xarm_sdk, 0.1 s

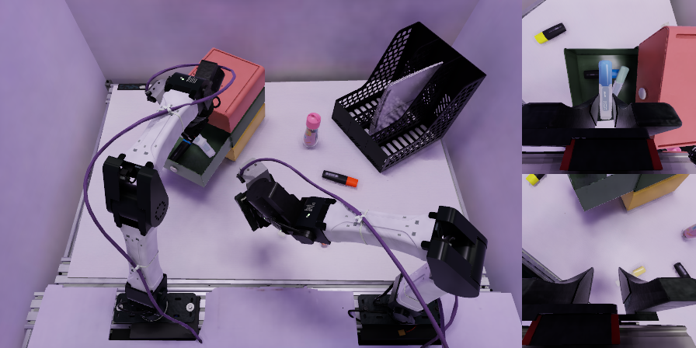R 221 55 144, 62 49 -61, 63 -78 1, 50. L 416 238 186, 35 49 -80, 87 -49 7, 25. Camera -171 25 972, 50 2 -86, 1 -100 -1
right.set_servo_cartesian([221.5, 55.3, 144.4, 178.7, -52.5, 39.9])
right.set_gripper_position(519)
left.set_servo_cartesian([416.5, 238.0, 186.5, 174.8, -36.9, 63.6])
left.set_gripper_position(254)

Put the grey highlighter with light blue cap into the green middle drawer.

right.set_servo_cartesian([221.4, -18.9, 112.9, 179.8, -50.5, 39.4])
right.set_gripper_position(518)
left.set_servo_cartesian([413.9, 245.4, 160.8, 175.5, -40.5, 65.6])
left.set_gripper_position(0)
